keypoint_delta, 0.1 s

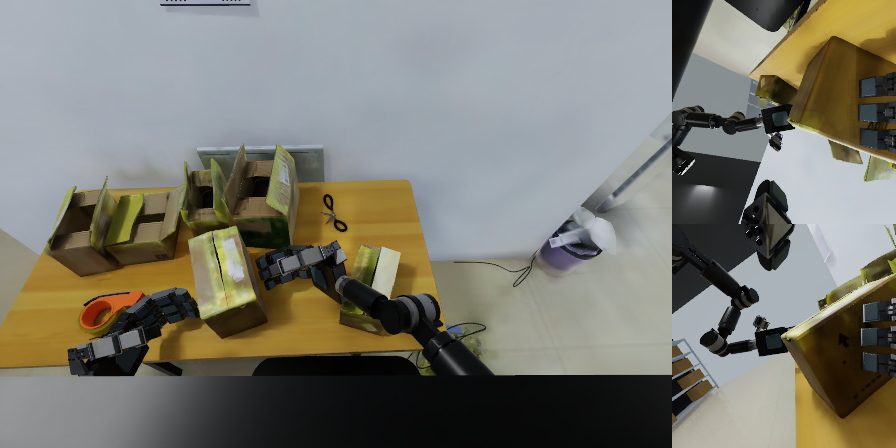R -148 663 334, -83 -22 -52, 36 -92 -18, 114, tips -110 -42 144, -162 -173 126, -135 -194 125, -108 -212 118. L -359 680 225, 97 -23 9, 15 82 55, 114, tips -110 43 144, -159 171 126, -133 193 126, -107 212 119. Base. Head 0 54. Camera 860, 0 81 58, 100 0 0

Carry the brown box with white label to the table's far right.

R498500504501496499498504501t500500500i500500500m500500499r500500500 L498500505499500500499500500t501500500i500500500m500499499 B500500500 E500500
